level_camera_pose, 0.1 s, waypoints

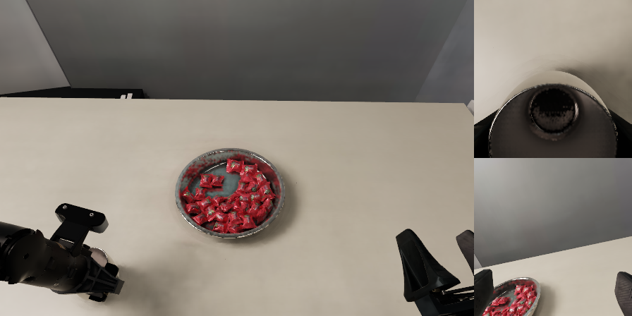R 253 356 178, -18 -1 98, 92 34 18, 100. L -243 544 203, 6 98 21, 96 0 -28, 74. Camera 581, 1 75 66, 100 -1 0
R563589294482499598592534518100 L439636301506598521596500472074

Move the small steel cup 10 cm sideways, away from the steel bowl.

L440637303507597523596500472060
